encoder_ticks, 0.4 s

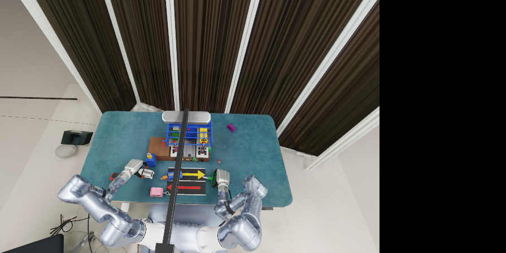R joints 54 -100 -2 -107 -18 98 -26, 351 -170 34, 11 63 -77, 99 -17 0, 79, tips -27 81 124, -38 147 135, -34 77 77, -48 82 64, -65 80 58. L joints -38 -66 5 -97 69 55 0, 362 272 68, -11 -50 -86, 98 -21 0, 41, tips -5 96 120, 12 127 148, 13 82 72, 32 78 72, 49 80 66. Camera -93 -35 1273, 56 3 -82, 5 -100 0
2667,913,2031,828,1849,3162,1754,79,-27,81,124,-38,147,135,-34,77,77,-48,82,64,-65,80,58,1620,1297,2105,939,2829,2672,2043,41,-5,96,120,12,127,148,13,82,72,32,78,72,49,80,66

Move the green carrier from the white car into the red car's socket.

2667,913,2031,828,1849,3162,1754,67,-27,81,124,-38,147,135,-34,77,77,-48,82,64,-65,80,58,1644,1272,2128,1058,2940,2678,1924,26,-5,95,121,12,126,148,13,82,72,32,78,72,49,80,66
